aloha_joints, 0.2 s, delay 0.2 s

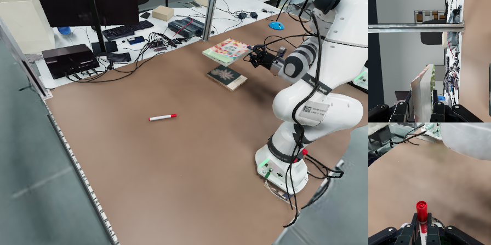R joints 58 9 1 -137 78 141 -127, 188 -1 153, -37 60 -71, 85 52 0, 15. L joints -47 20 -11 -140 121 99 -71, 489 176 211, 100 2 -1, -1 0 -100, 29. Camera -56 1151 773, 46 -46 -76, -63 -77 8
[-0.813, 0.348, -0.193, -2.451, 2.119, 1.721, -1.241, 0.33, 1.015, 0.154, 0.026, -2.385, 1.359, 2.460, -2.218, 0.17]

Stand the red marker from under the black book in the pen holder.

[-0.813, 0.348, -0.193, -2.451, 2.119, 1.721, -1.241, 0.00, 1.008, 0.201, 0.033, -2.375, 1.411, 2.468, -2.283, 0.00]
